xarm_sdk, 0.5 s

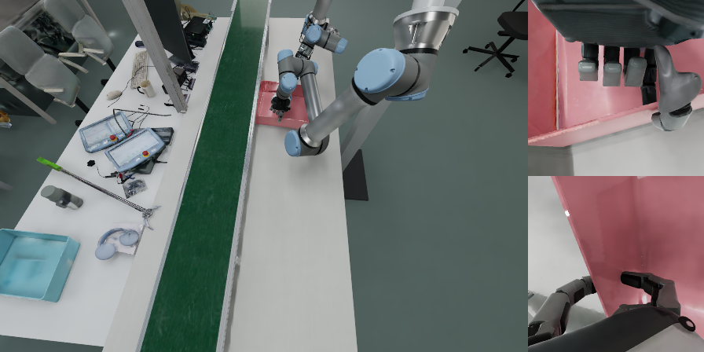R 336 -174 62, 16 -51 -85, 30 84 -45, 8, tips 17 128 186, 20 151 185, 5 133 125, -17 130 124, -39 129 119. L 404 128 63, 17 52 -84, 4 -85 -52, 9, tips -27 120 191, -26 145 189, -13 128 130, 9 128 128, 30 129 121. Camera 438 1043 1105, 3 -45 -89, -100 -6 0
right.set_servo_cartesian([335.7, -174.4, 62.1, -151.9, 16.4, 169.2])
right.set_gripper_position(72)
right.move_thumb(16.9, 127.7, 185.9)
right.move_index(19.7, 151.5, 184.7)
right.move_middle(4.7, 132.9, 124.7)
right.move_ring(-17.3, 129.8, 124.0)
right.move_little(-38.7, 128.9, 118.6)
left.set_servo_cartesian([403.8, 127.9, 62.6, -148.3, -9.4, -2.9])
left.set_gripper_position(81)
left.move_thumb(-26.9, 119.9, 191.1)
left.move_index(-26.2, 145.4, 188.8)
left.move_middle(-12.7, 127.5, 130.1)
left.move_ring(9.5, 127.8, 128.1)
left.move_little(30.5, 129.1, 120.9)

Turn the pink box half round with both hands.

right.set_servo_cartesian([315.7, -178.3, 80.4, -151.7, 16.4, 169.2])
right.set_gripper_position(0)
right.move_index(19.7, 152.3, 185.1)
left.set_servo_cartesian([384.6, 128.0, 81.3, -148.1, -9.6, -2.7])
left.set_gripper_position(0)
left.move_index(-26.2, 146.1, 189.2)
